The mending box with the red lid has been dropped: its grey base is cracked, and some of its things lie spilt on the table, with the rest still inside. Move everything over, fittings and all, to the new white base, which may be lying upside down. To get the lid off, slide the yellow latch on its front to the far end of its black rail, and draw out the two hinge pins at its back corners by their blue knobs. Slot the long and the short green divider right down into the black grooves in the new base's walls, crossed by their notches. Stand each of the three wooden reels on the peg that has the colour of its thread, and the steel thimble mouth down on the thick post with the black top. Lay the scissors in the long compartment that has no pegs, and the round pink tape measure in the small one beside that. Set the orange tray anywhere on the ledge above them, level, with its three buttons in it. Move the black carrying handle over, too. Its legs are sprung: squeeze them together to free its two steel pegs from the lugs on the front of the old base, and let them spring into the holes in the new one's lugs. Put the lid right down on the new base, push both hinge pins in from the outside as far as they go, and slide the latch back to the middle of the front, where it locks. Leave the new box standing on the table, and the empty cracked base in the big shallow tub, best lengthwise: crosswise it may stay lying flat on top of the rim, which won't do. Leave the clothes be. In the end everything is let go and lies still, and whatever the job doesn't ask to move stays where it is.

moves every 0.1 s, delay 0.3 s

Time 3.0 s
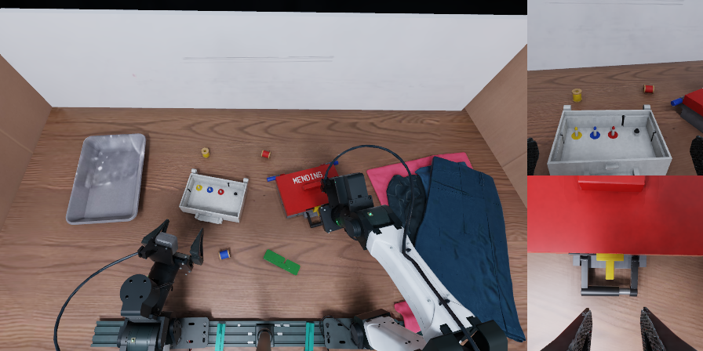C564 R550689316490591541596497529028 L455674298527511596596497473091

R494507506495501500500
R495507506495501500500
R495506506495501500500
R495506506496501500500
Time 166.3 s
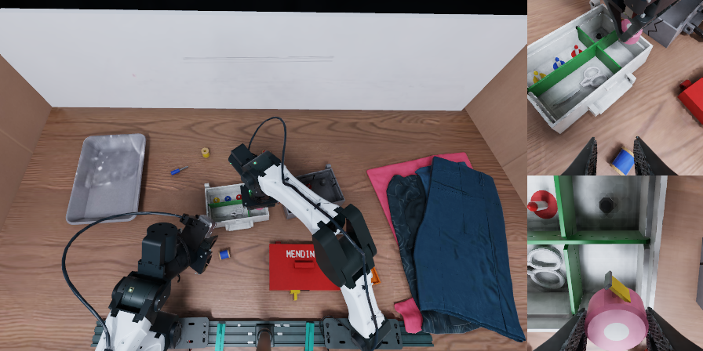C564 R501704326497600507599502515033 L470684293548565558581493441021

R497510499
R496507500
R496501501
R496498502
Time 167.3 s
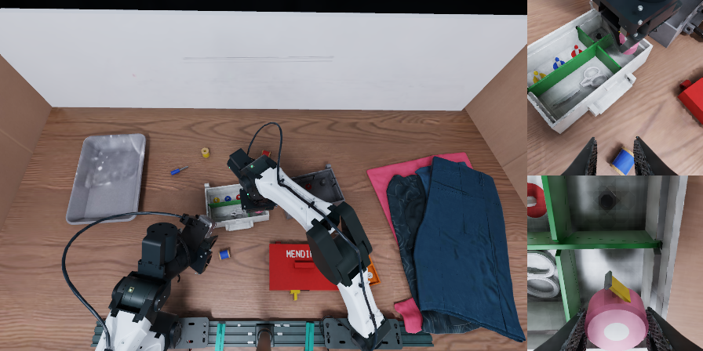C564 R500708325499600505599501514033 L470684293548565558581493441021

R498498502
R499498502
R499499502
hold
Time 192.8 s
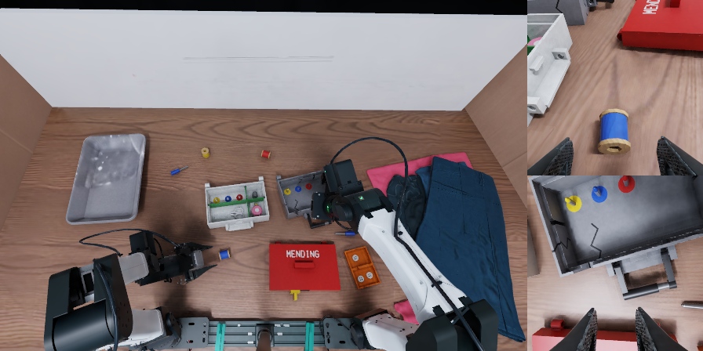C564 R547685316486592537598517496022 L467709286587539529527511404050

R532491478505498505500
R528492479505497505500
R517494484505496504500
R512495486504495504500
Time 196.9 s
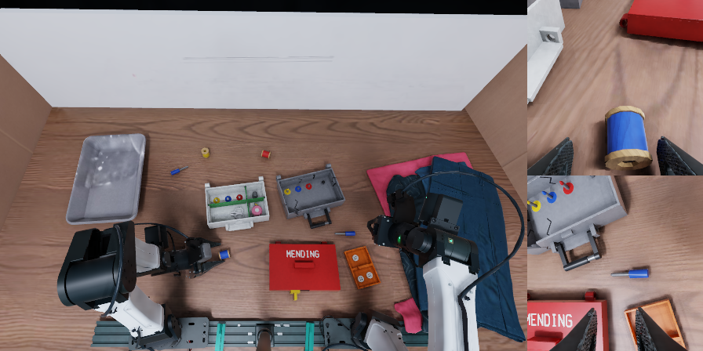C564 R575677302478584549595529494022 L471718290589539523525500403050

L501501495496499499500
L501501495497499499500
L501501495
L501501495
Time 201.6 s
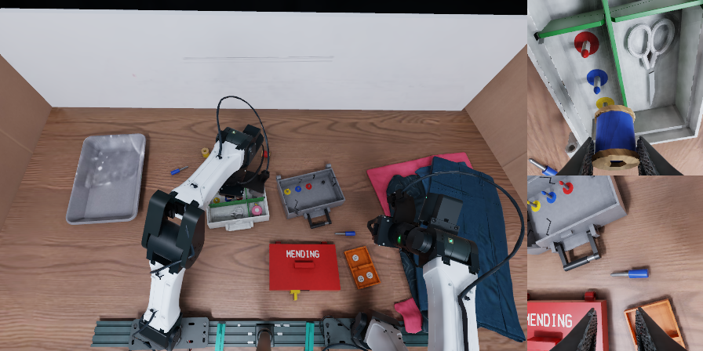C564 R575677302478584549595529493022 L475696332475597498491495400025

L497510507504500508500
L497511506503501508500
L497512504502501508500
L496514502501501509500
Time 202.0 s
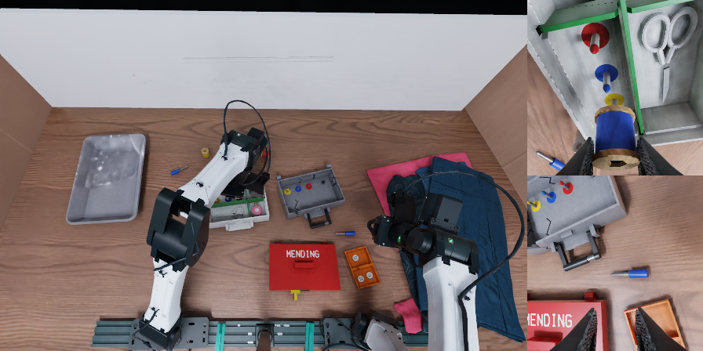C564 R575677302478584549595529493022 L474698334470595500490497400025

L496512501501500508500
L495509501501500507500
L495507501501499505500
L496506501501499505500
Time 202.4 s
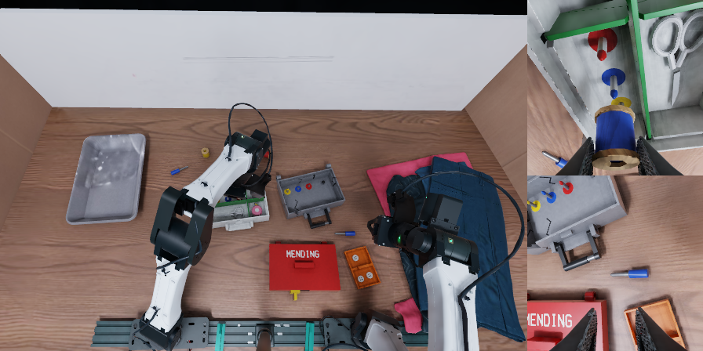C564 R575677302478584549595529493022 L475700335467594502489499401025

L496506501501499505500
L496506501501499505500
L497505501501499504500
L498503501
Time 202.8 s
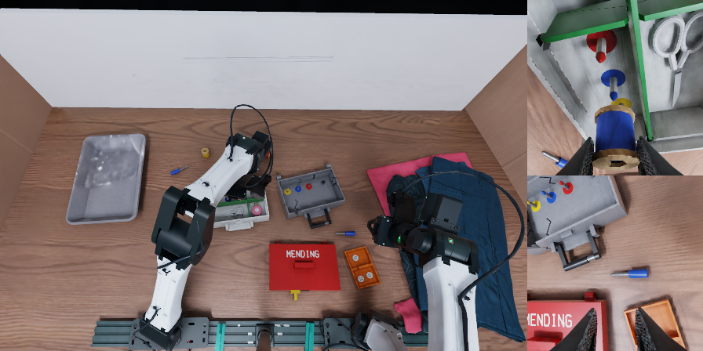C564 R575677302478584549595529493022 L475701335465594503489499401025

hold
hold
hold
hold
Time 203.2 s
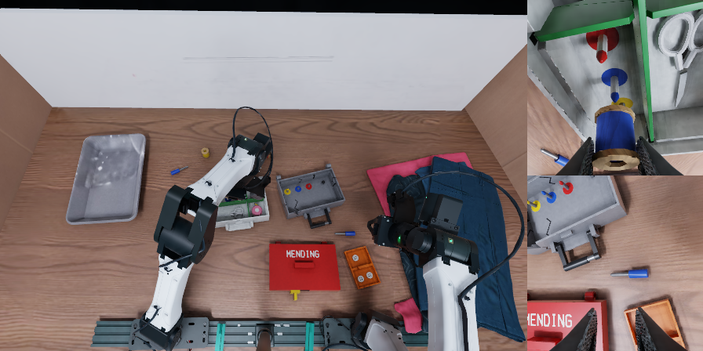C564 R575677302478584549595529493022 L474702335462592503490499401025

hold
L500502498499500500500
L499504497497500501500
L499504497
L500503500
L500501501
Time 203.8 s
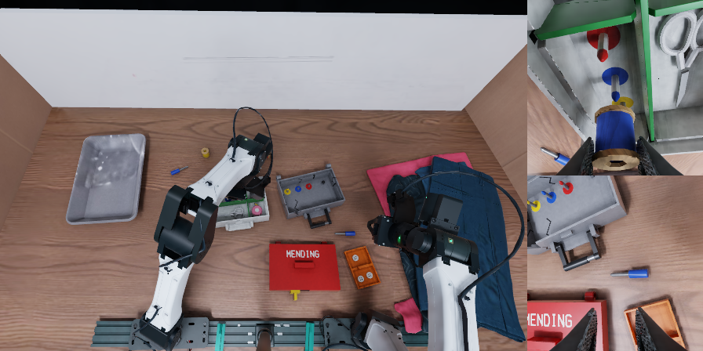C564 R575677302478584549595529493022 L474702335461592503490499401025

L501502501
L501505501499500500500
L500508500
L500507500
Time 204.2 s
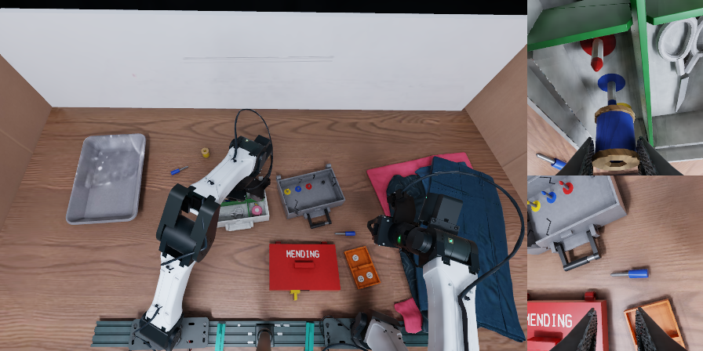C564 R575677302478584549595529493022 L473704335460592502490497401025

L501505501
L500506500499500501500
L500508499
L500508499
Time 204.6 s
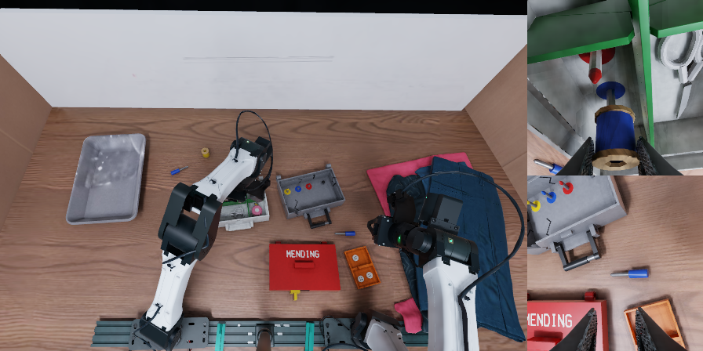C564 R575677302478584549595529493022 L473706335460591501490496401025

L500504499
hold
hold
hold
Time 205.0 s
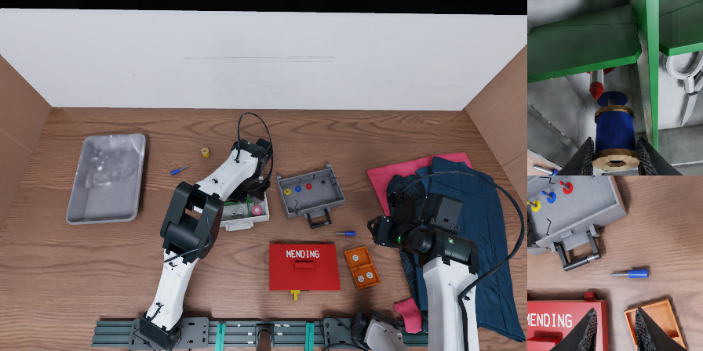C564 R575677302478584549595529493022 L473708335459591500490496401025

L500501499498500500514
L500501499499500500506
hold
hold
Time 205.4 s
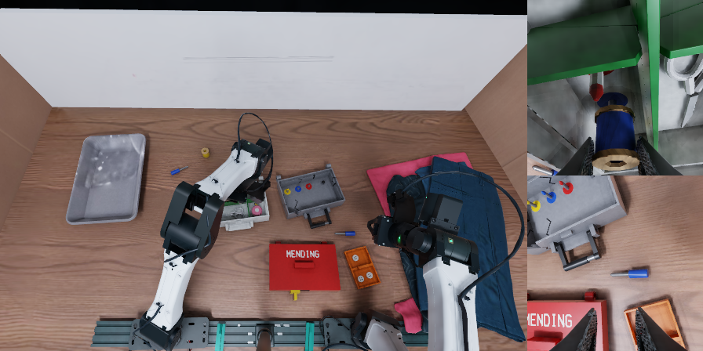C564 R575677302478584549595529493022 L473709335459591500490495401027

hold
hold
hold
L502494502501500498500
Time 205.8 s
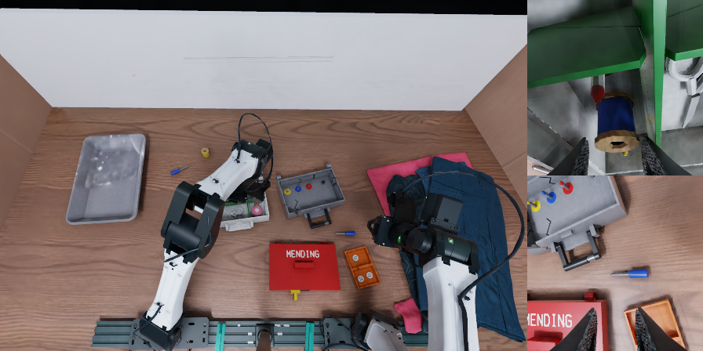C564 R575677302478584549595529493022 L473709335458591500490495401031

L504488503503500498500
L504482503504500497500
L506476504505500496500
L507470504507500496500
L508464504508500495500
L504458509510493493500
L499454513511486491500
L497460519513480489500
L493465522514476488500
L491470521514475487500
L492472520514474487500
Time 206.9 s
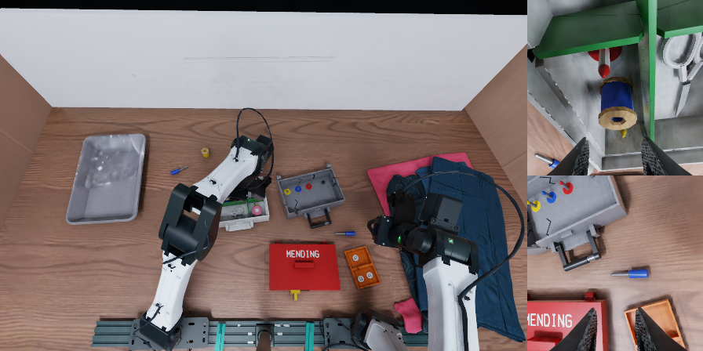C564 R575677302478584549595529493022 L474704336461592501495499400031

L493474521514474487500
L493473524515474487500
L492474527516474487519
L491475528515474487519
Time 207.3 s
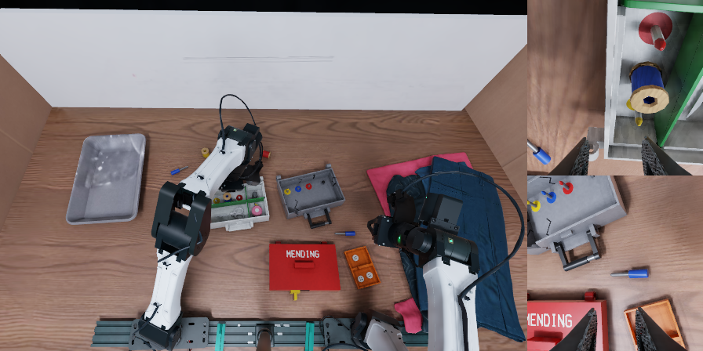C564 R575677302478584549595529493022 L470701340469595500519506402031

L489476529515474488509
L489478530515474488500
L488482529513474488500
L487484529512474488500
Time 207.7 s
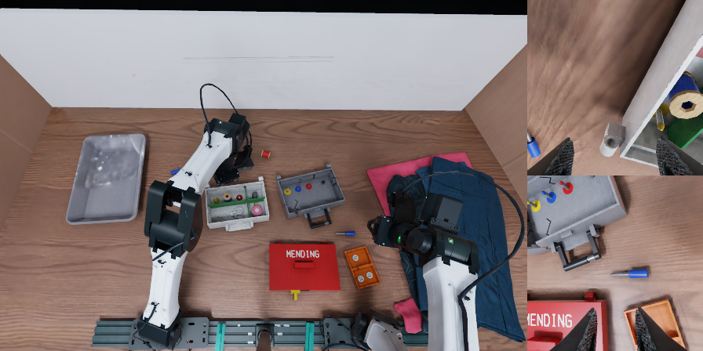C564 R575677302478584549595529493022 L467700345478597503543513411049

L487487530512474488500
L487492528511474488500
L487493526510474488500
L487491526510474488500
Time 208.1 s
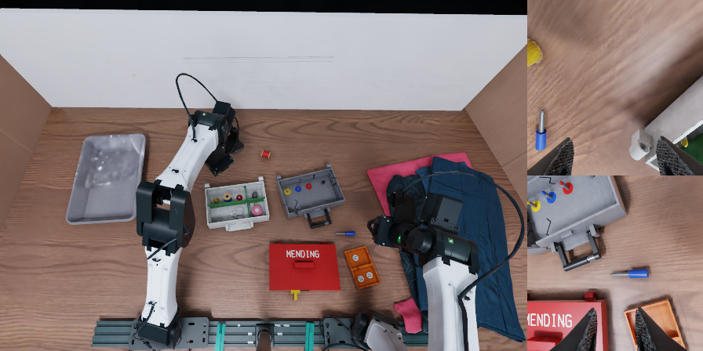C564 R575677302478584549595529493022 L463697353486598511566517427049

L488490526511474488500
L489491525511474488500
L490492523510474488500
L490493520510474489500
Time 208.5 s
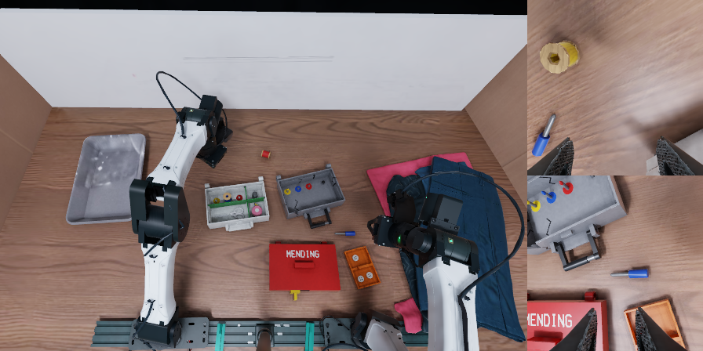C564 R575677302478584549595529493022 L459698361493598518585515449049

L488496522510474489500
L486499520508475489500
L487502513504481491500
L490507509502486493500
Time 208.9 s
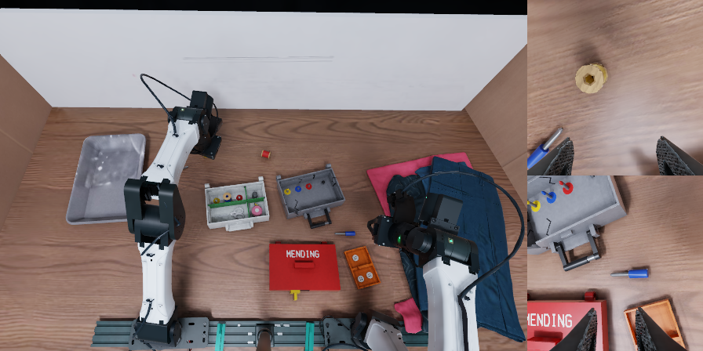C564 R575677302478584549595529493022 L458697368497596528596511473049

L494507508503490495500
L497505508503492496500
L496507504501493497500
L495509503500494497500
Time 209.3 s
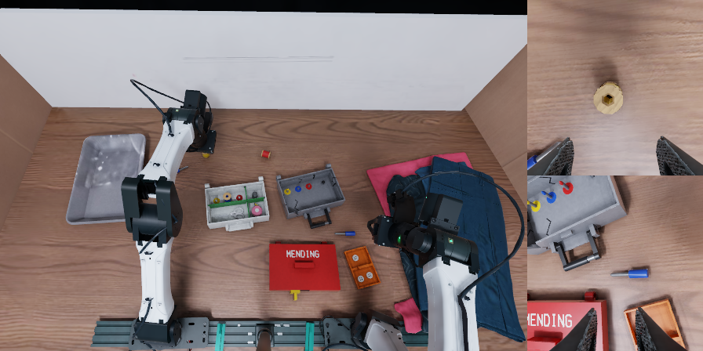C564 R575677302478584549595529493022 L456700372499595531599505487049

L494509503500494497500
L494508503501494497500
L494507502501494498500
L494505500500496498500
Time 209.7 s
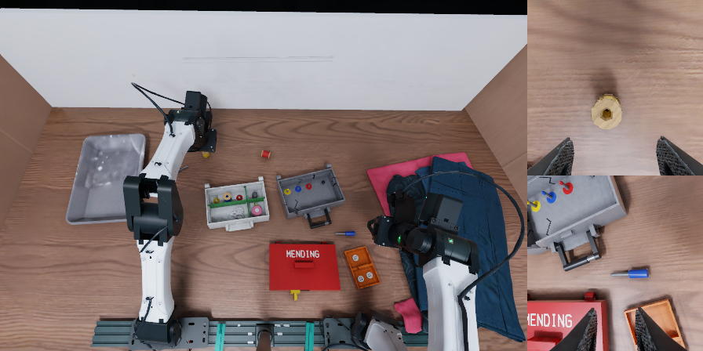C564 R575677302478584549595529493022 L456702374499594533600503493049

L494503499500497499500
L494502500
L494501499
L494500500
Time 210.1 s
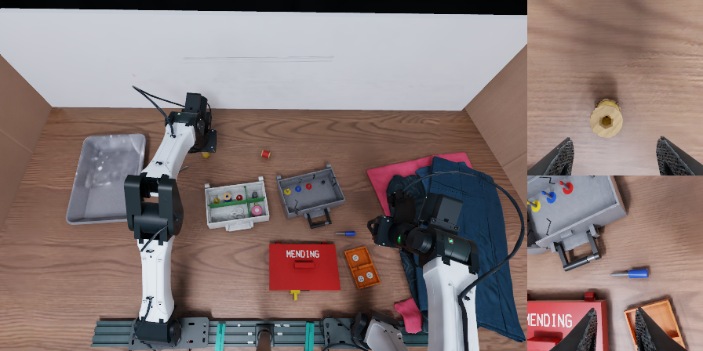C564 R575677302478584549595529493022 L456704374500594534600502496049

L494500500
L495499500
L497499500
L500498500
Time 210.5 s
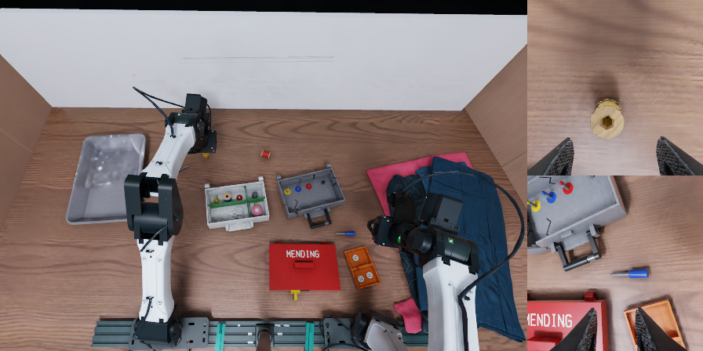C564 R575677302478584549595529493022 L455704374499594534600502497049

L501497501
L501497501
L501497501
L500497501
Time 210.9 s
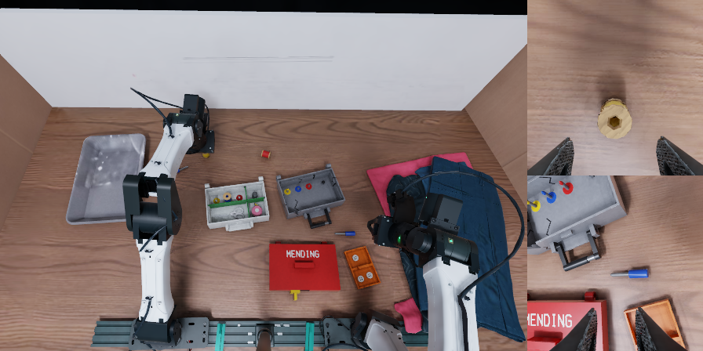C564 R575677302478584549595529493022 L454705374499594533600501498049

L501497501
L500497501
L500497501
L500497501
L500505502
L500511503500500500500
L500516502
L500517499
L500521498496500500500
L499523498496500500500
L500522499496500500500
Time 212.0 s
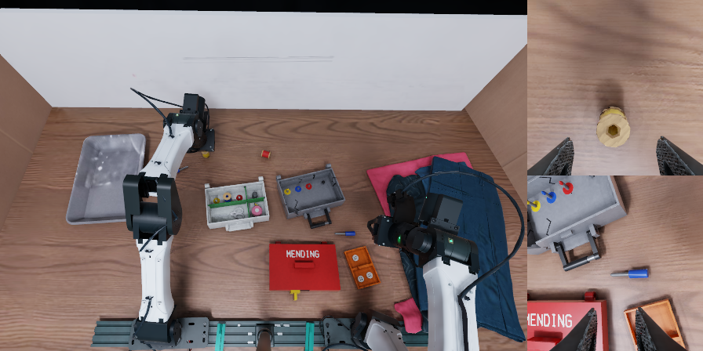C564 R575677302478584549595529493022 L455705376500593536600501498049

L499520500
L499517501
L499515502
L499513501
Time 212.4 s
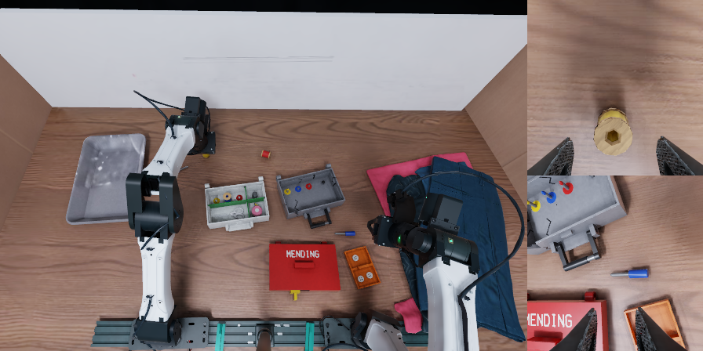C564 R575677302478584549595529493022 L455709375500594533600501498049

L499512500
L499511499
L499510500
L499510500
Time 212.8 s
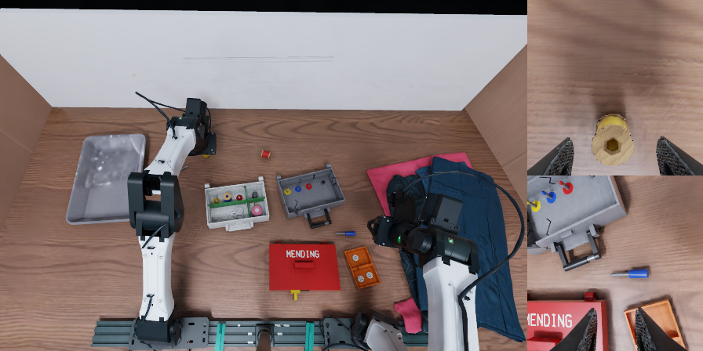C564 R575677302478584549595529493022 L455711376500594533600501498049

L499510500
L499507500
L499502501
hold
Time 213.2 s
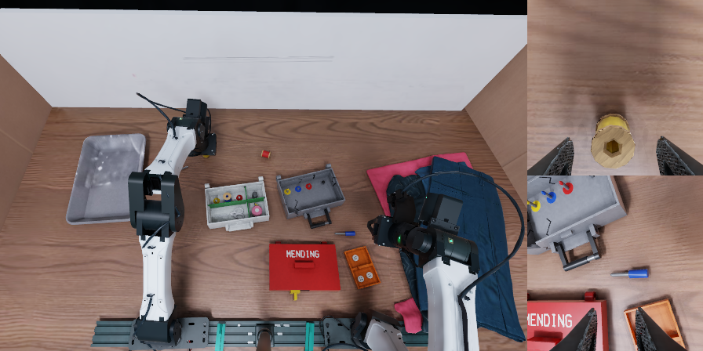C564 R575677302478584549595529493022 L455713376500595532600501498049

L499499501
hold
hold
hold
hold
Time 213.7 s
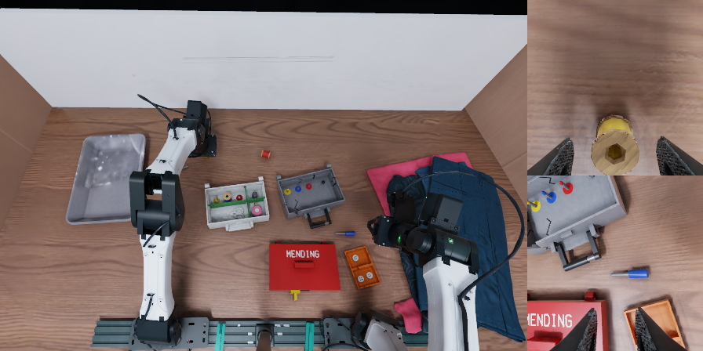C564 R575677302478584549595529493022 L454714376500595532600501498049

L500499500500500500470
L500499500500500500470
L500499500500500500486
L501499500500500500494
L500499500500500500494
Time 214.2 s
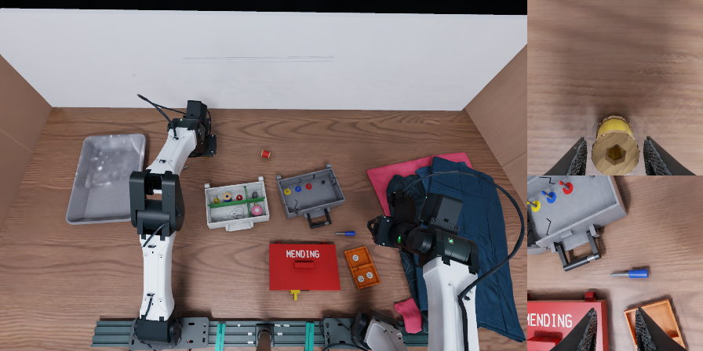C564 R575677302478584549595529493022 L454714376500595532600501498029

L500499500500500500494
L500492500501500500504
L500484500
L500463500
L501442502
L506434498506499500500
L512438490508498499500
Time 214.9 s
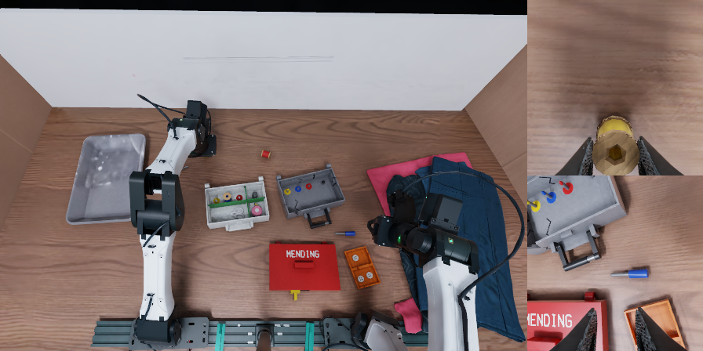C564 R575677302478584549595529493022 L454712374499596529600501498025

L517456472506497500500
L522468462505496500500
L524479460504497500500
L520486457503496500500
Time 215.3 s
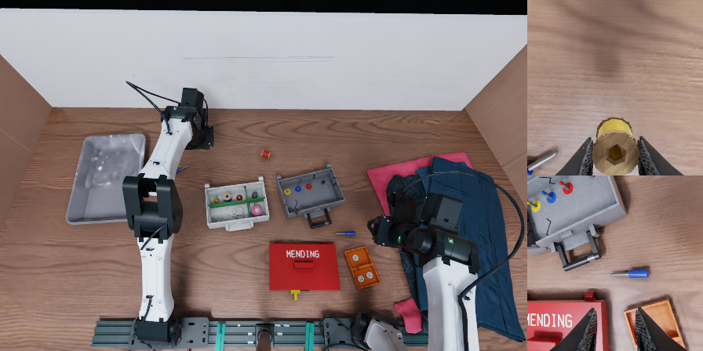C564 R575677302478584549595529493022 L455698372500595532600500500025

L514488456504495501500
L511486457504494501500
L510485457505494501500
L508485457505494501500
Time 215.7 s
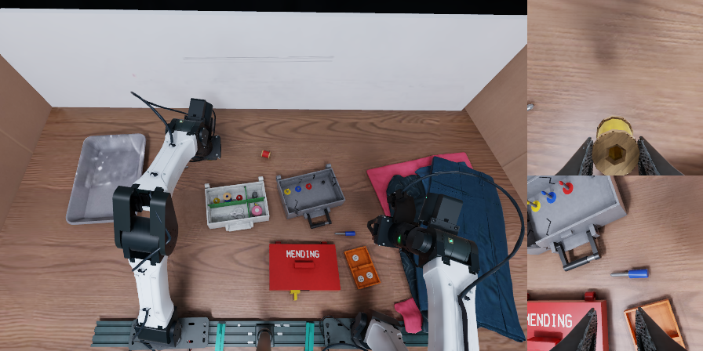C564 R575677302478584549595529493022 L462696361502594534600498501025

L506488456504495502500
L504493457504495502500
L502499458504496501500
L501502461504496501500
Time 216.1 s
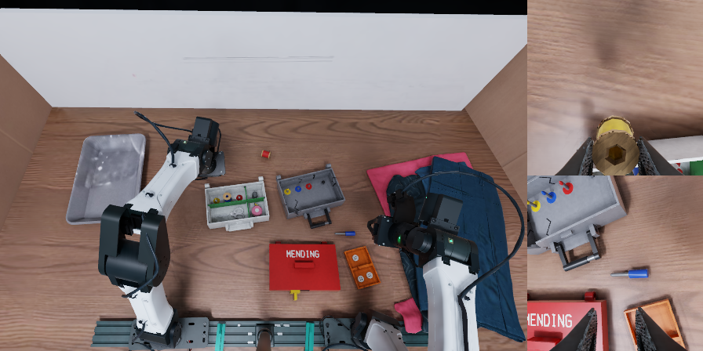C564 R575677302478584549595529493022 L466695347501593536600497505025

L499500473503496502500
L499504484502497502500
L498509492502497502500
L498512492501498503500
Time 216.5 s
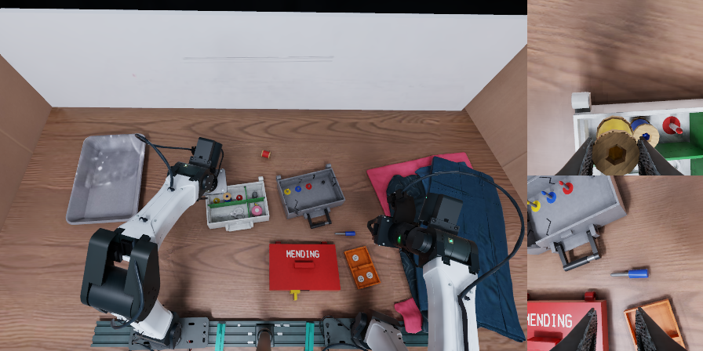C564 R575677302478584549595529493022 L467696335501593538600496507025

L498513491500498503500
L498513491500499503500
L498514491499499503500
L498514491499499504500
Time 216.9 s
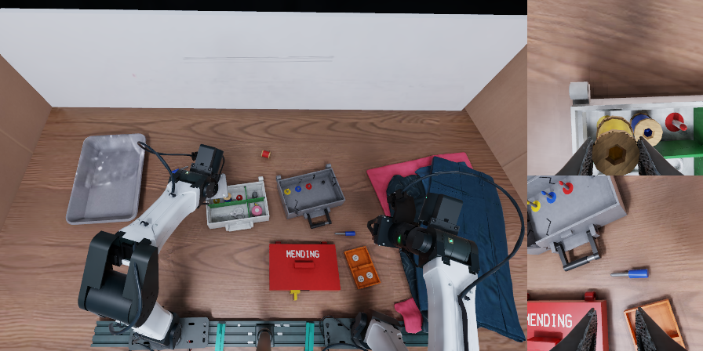C564 R575677302478584549595529493022 L467699333501592539599495509025

L498515492498499504500
L498516491498499504500
L498515491498499503500
L498512491498499503500
